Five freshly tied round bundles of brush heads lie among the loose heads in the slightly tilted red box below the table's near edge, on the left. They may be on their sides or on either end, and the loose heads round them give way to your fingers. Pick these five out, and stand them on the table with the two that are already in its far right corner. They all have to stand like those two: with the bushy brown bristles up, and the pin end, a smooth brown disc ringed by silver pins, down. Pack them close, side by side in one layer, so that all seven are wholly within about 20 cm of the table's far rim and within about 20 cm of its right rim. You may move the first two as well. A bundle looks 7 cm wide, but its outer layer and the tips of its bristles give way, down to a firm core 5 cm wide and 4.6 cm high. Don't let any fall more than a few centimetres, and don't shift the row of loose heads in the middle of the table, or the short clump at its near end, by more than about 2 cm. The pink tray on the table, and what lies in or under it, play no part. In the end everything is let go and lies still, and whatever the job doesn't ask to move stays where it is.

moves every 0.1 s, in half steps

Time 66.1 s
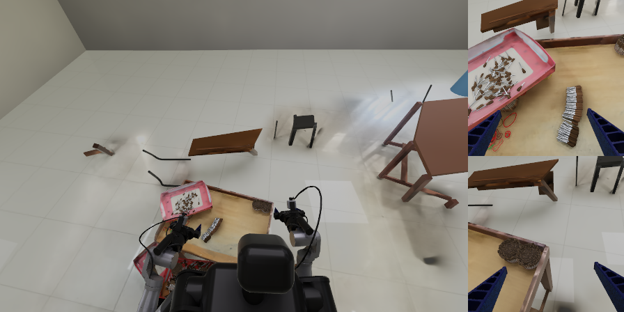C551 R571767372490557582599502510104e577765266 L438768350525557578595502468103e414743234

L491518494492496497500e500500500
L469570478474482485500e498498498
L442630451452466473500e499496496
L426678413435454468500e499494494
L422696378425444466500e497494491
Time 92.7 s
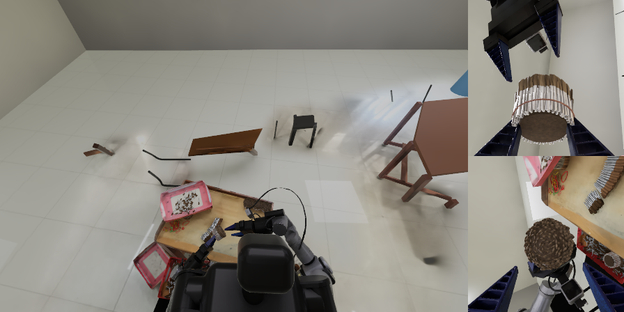C551 R487766335410543506543590494078e592755287 L476771335568465564515592535047e434757236

R459520503
R463518503
R467514500
R475512502
R480510500
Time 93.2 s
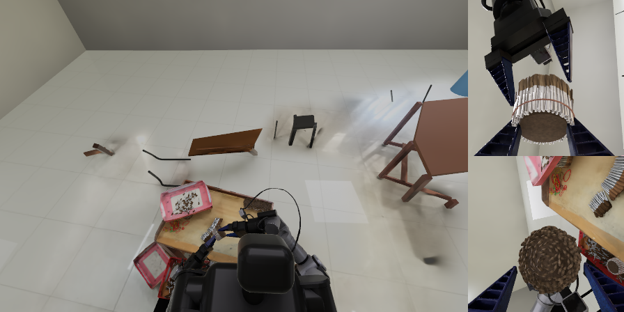C551 R479770335410543506543590495080e586756289 L476771335568465564515592535047e434757236

R484508501
R486506501e499492514
R487506502e503492515
R490508498
R488506498
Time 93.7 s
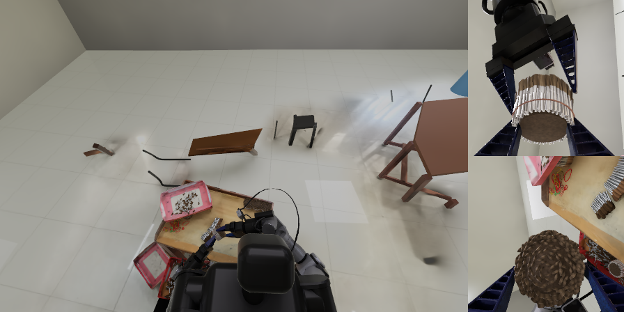C551 R476771335410543506543590495080e585756290 L476771335568465564515592535047e434757236

R488504500
R494502501
hold
hold
hold
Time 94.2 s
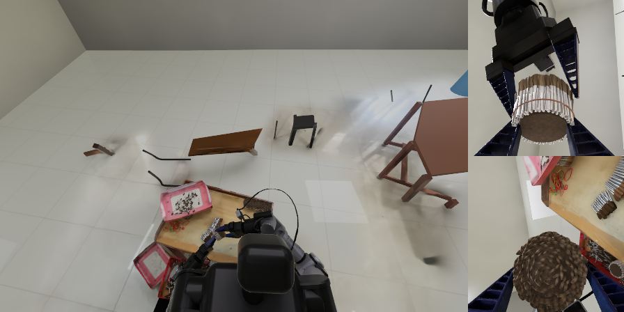C551 R475772335410543506543590495080e584756291 L476771335568465564515592535047e434757236

R498500502500500498460
R498500500500500498460
R500500500500500500460
R500500498500500500460
R500500498500500500460
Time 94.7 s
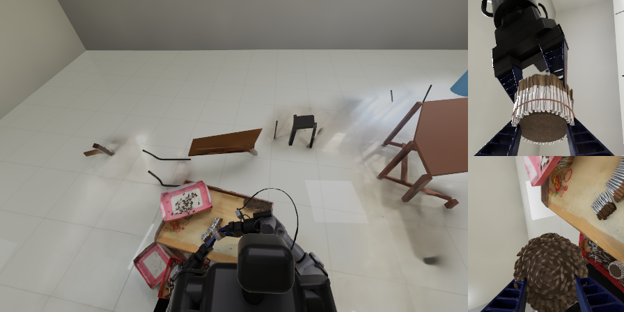C551 R475772335410543506543590496048e584756291 L476771335568465564515592535047e434757236

R500500500500500500460
L500500500498500500531
L500500500498500500531
L500500500500500500527
R500498500 L500500500500500500507
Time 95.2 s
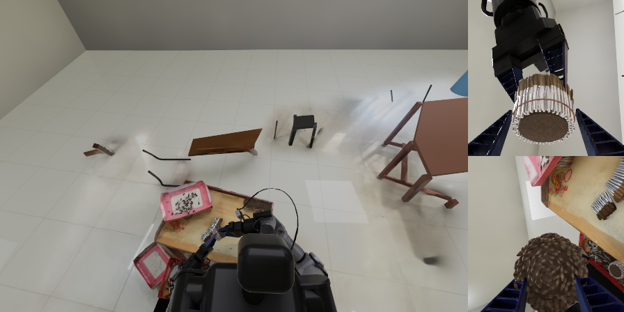C551 R475772335410543506543590496048e585755291 L476771335568465565515593535077e433757236

R515494509e516488513 L485510483500502502500
R527488519e523484516 L469520468
R535490529503500496490 L464536463496504513500
R533494530503500494490 L470544464494508521500
R532502534506502489490 L474546463495510528500
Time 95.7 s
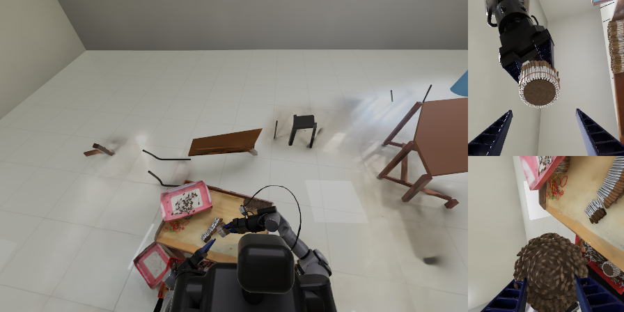C551 R482771340411546506546589496048e589752294 L470778328574473562507594532077e428753235

R532506534509504485490 L478548464493512529500
R530512534511504482490 L478548464493514529500
R529514532511502482490 L478548465493512529500
R525516531511502482490 L480548464492512531500
R527518531512502480490 L480548464492512531500
